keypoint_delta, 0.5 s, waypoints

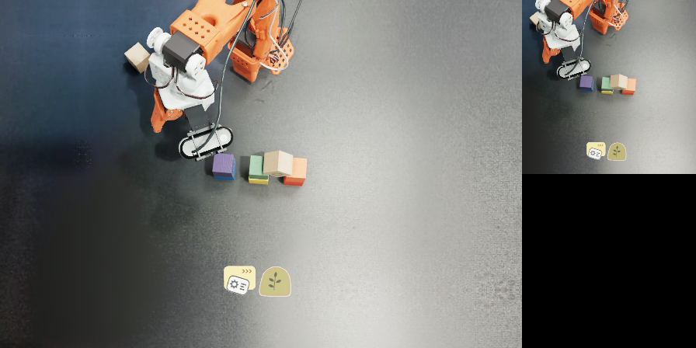R -107 607 212, -9 99 -13, 93 13 34, 47. Camera 705, 0 98 22, 100 0 0

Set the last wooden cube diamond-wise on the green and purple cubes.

R437528599518511590513496466
